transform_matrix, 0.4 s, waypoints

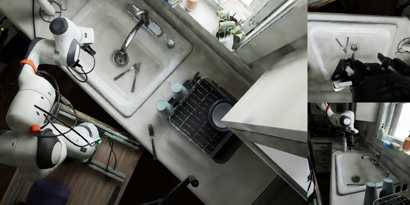R 426 148 377, 4 0 -100, 28 96 1, 88. Camera 274 -294 1629, 3 2 -100, 42 -91 0
matrix: -0.960 0.278 0.037 0.426 0.279 0.960 0.002 0.148 -0.035 0.012 -0.999 0.377; gripper: 0.088

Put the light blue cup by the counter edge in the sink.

matrix: -0.711 0.700 -0.067 0.408 0.680 0.659 -0.323 0.008 -0.182 -0.275 -0.944 0.382
